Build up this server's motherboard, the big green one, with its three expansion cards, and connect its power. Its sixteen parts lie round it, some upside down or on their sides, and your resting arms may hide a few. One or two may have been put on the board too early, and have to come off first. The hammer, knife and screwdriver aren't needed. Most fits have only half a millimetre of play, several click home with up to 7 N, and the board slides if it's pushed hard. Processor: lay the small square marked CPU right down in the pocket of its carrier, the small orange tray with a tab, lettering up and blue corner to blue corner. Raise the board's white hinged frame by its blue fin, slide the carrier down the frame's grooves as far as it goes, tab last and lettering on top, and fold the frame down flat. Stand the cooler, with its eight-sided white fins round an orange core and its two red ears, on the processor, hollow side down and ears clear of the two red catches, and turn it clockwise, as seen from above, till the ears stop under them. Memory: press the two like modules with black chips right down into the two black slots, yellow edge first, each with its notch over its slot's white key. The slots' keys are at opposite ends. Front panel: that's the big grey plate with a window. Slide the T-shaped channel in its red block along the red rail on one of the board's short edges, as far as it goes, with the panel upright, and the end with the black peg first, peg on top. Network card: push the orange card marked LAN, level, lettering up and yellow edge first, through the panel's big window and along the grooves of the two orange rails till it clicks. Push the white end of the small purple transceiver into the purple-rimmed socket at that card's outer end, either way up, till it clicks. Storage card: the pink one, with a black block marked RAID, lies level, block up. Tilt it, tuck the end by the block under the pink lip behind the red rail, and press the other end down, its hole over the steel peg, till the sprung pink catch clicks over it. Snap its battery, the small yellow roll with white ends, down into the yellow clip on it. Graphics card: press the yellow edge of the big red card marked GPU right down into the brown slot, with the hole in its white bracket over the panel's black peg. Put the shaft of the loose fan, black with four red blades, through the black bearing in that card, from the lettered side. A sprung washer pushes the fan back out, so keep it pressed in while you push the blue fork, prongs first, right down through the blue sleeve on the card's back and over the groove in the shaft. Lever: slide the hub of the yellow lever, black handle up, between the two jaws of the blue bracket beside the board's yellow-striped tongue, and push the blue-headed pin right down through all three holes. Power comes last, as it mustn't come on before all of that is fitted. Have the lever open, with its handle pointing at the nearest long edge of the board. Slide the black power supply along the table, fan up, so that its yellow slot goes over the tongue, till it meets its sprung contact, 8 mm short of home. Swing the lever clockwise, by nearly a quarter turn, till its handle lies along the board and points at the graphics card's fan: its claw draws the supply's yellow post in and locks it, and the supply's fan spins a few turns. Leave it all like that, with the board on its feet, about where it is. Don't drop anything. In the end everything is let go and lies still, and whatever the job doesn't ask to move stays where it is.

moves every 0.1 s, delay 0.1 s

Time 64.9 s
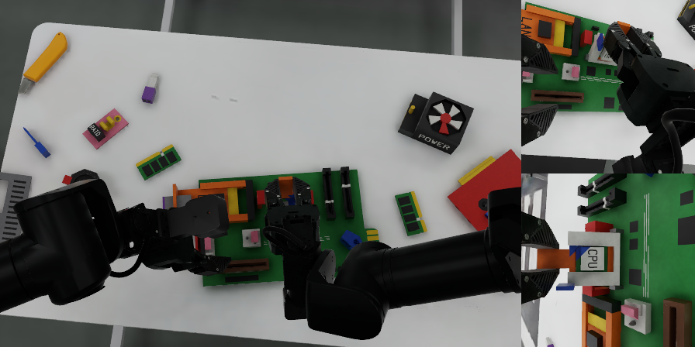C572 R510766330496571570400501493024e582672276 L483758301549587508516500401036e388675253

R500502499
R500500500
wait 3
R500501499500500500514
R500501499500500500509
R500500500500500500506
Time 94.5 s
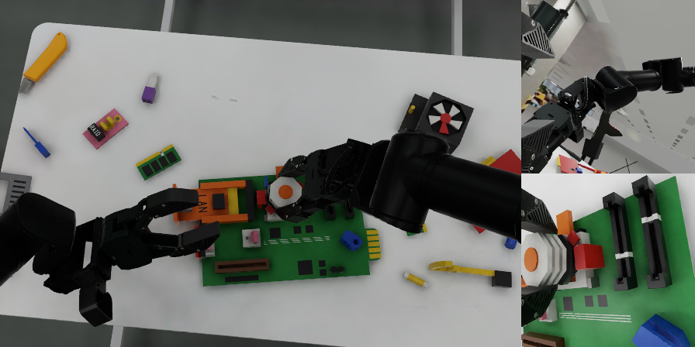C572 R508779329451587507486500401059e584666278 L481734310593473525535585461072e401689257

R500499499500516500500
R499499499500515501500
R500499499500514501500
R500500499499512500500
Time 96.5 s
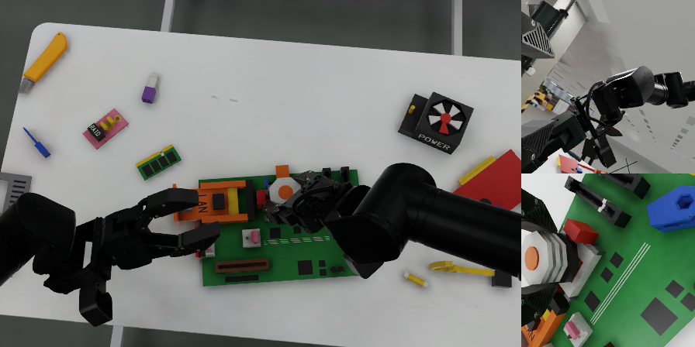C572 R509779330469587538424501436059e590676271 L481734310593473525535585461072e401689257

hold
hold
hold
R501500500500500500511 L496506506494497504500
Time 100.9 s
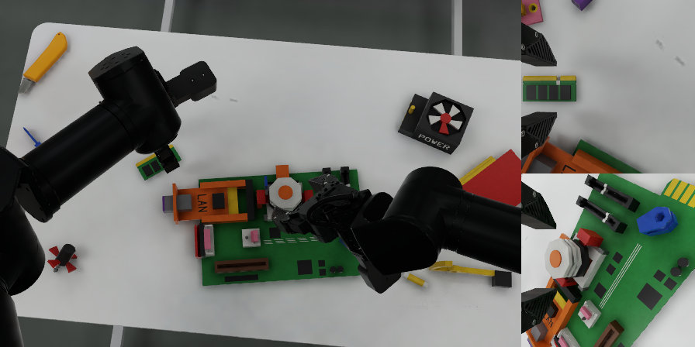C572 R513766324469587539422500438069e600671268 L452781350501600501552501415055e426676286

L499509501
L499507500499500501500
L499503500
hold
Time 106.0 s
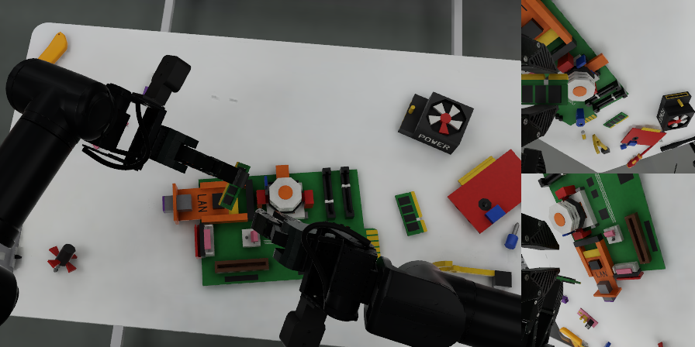C572 R501746311462578549412454506021e606688248 L489756329572568487558431458037e414683275

L508501496496494492490
L510501496496494491490e495504493
L508503495496495492490e495503493
L501505496498497497490
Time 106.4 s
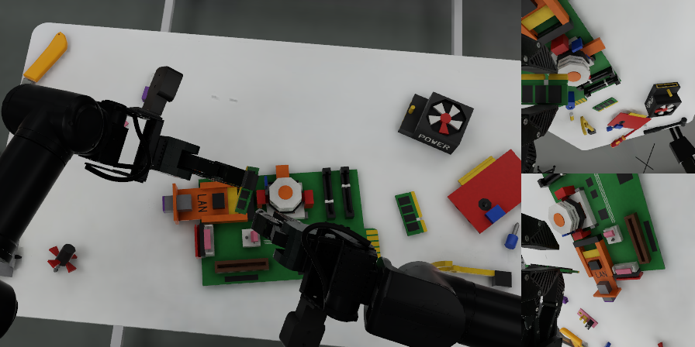C572 R501747311462578549412453507021e606688248 L494756328581558490552422466037e413686272

L502505497497497496490
L504504498497496494490
L504506498497495493490
L505506497496495493490
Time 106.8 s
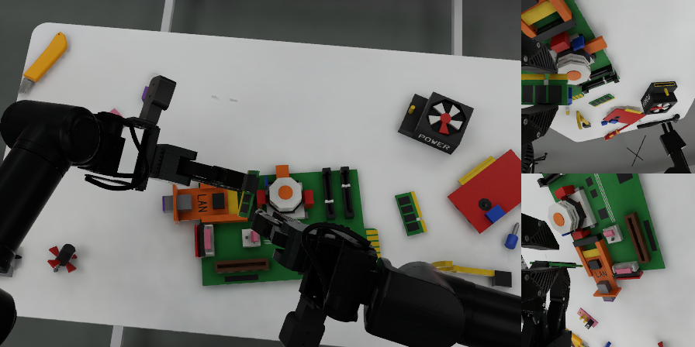C572 R501747311462578549412453507021e606688248 L495758327585552492548417472037e412688270

L503504498498497496490
L502501499
L501498500
L501498501
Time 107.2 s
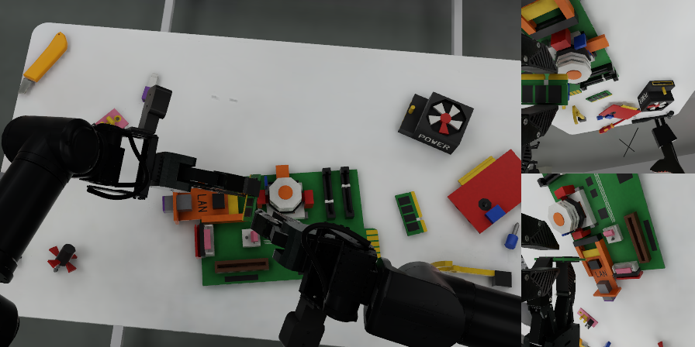C572 R501747311462578549412453507021e605688248 L495759326588548494545414476037e413690268

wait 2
R494511507
R490520512
R493522511
R495519509
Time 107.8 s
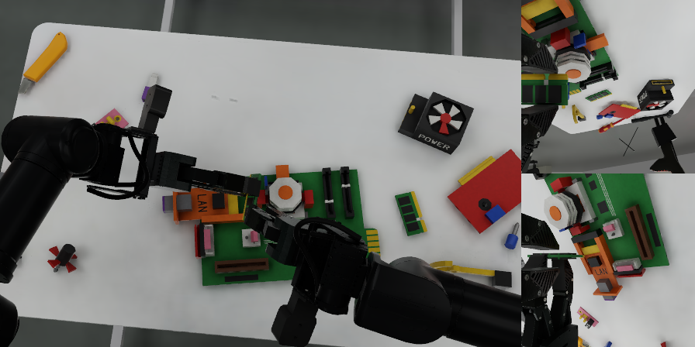C572 R498750314461578550412452507021e602690250 L495759326588548494545414476037e413690268

R495516508
R496514507
R497512505
R498509505
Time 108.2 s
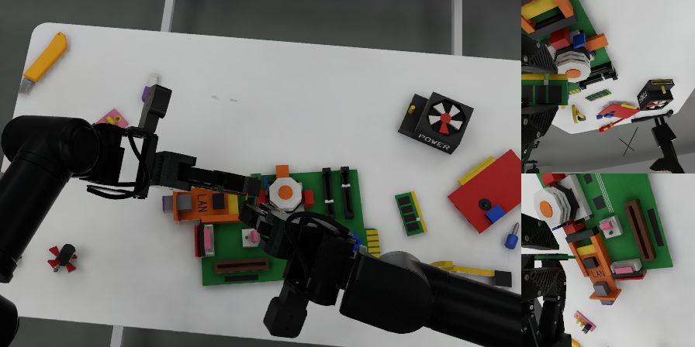C572 R495756317462578549412452507021e599692251 L496759326588548494545414476037e413690268

R498508504
R500505502
R500505502
R499506504
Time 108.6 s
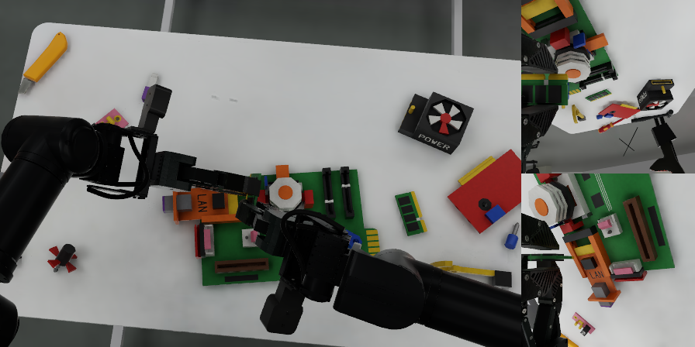C572 R494758318462578549412453507021e597692252 L496759326588548494545414475037e413690268

R498508504
R499505503
R501503501
hold
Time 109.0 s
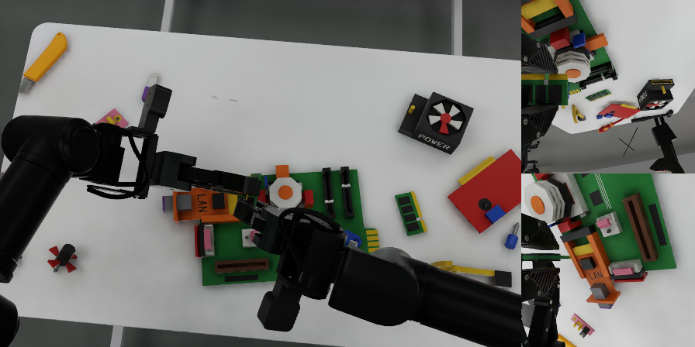C572 R493760319462578549412453507021e596693252 L496759326588548494545414475037e413690268

R501501501500500499479
R501501501500500499479
R502501501500500500486
R500500500500499500492
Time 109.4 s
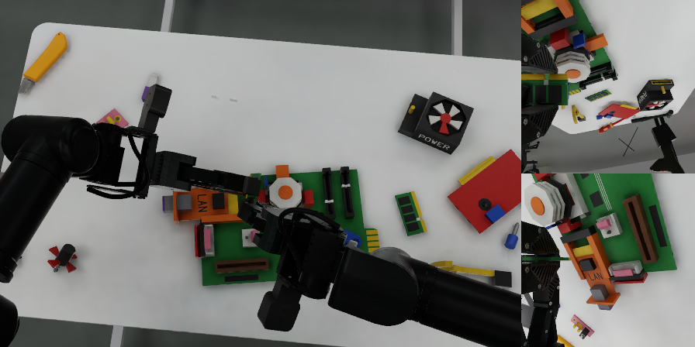C572 R493760319462578549412453507009e595693252 L495759326588548494545414475037e413690268

R500500500500500500492
R500500500500500500492
hold
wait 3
L500500499499500500514
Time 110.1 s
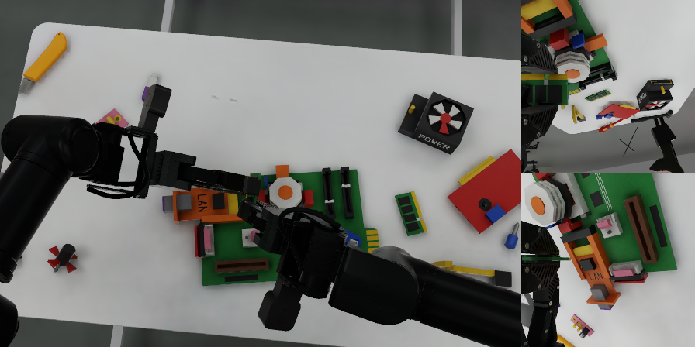C572 R493760319462578549412453507009e596693252 L495759326588548494545414475037e413690268

L500500499499500500514
L500500500500500500511
hold
hold
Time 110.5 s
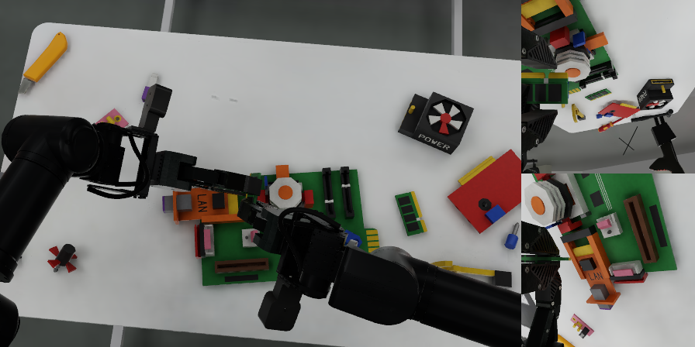C572 R493760319462578549412453507009e596693252 L496758326588547494545414476049e412690268

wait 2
L486494501
L473487501
L476489503
L478486504
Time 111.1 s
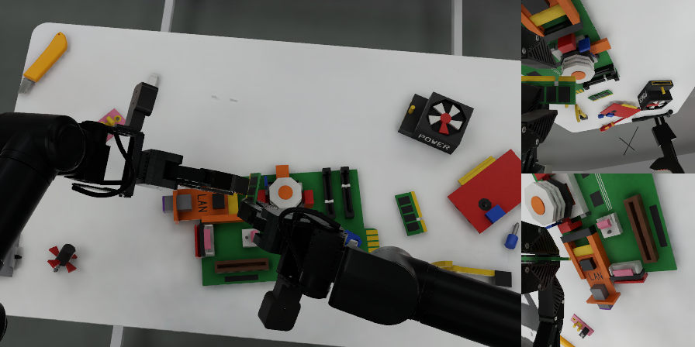C572 R493760319462578549412453507009e596693252 L489756326588548494545414476049e409688268

L474482502
L469483504
R515501503498498496492 L483490503
R530502506496497492492 L496496502
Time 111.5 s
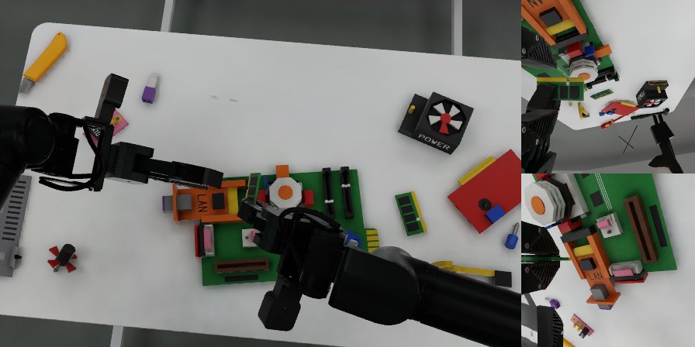C572 R494761319462579548412454506009e596692253 L480751327588548494545414476049e404684267

R536500511497497490492
R535498512498497491492
R537498511497497491492
R536498511498498491492
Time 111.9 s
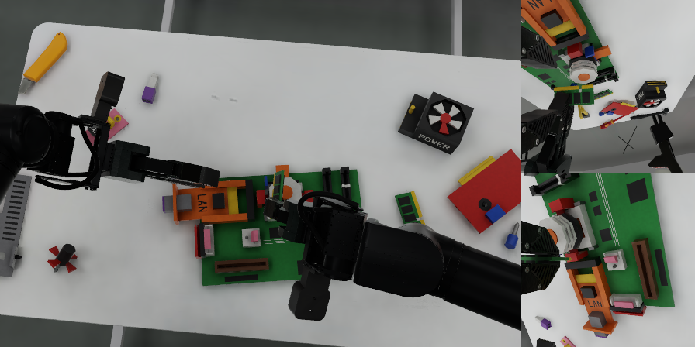C572 R507762320469586541406465504009e601686256 L479750327588548494545414476049e403683267

R535497512498498491492
R536499510496497491492
R536499511497497491492
R536501511497497490492e503491505
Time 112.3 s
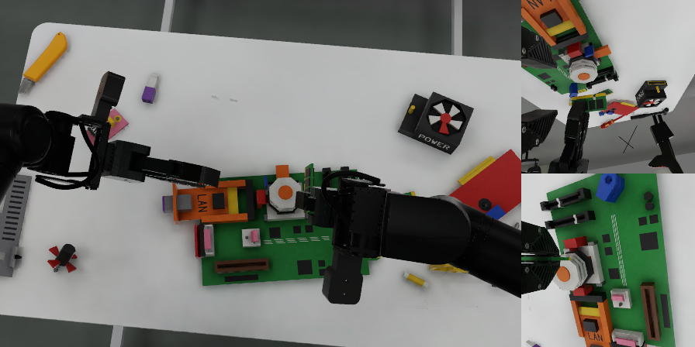C572 R520761324478591536403476501009e604680258 L479750327588548494545414476049e403683267

R537505509496497489492e500492507
R531505510497498491492
R523510508497497491492
R518516504496497491492
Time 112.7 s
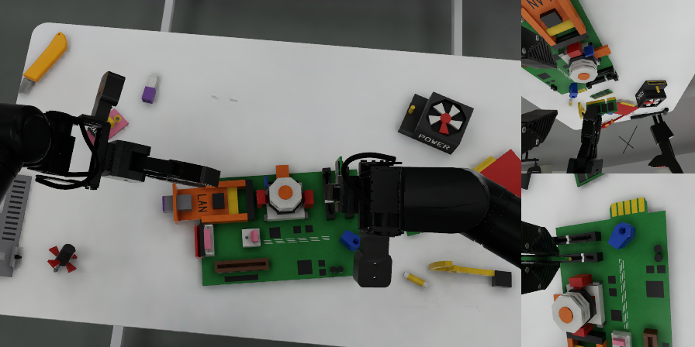C572 R533764326489595530401490498009e605677261 L479750327588548494545414476049e403683267

R515515504497497492492
R511511504498498494492
R506510502499499496492
R503509501 Le498496502
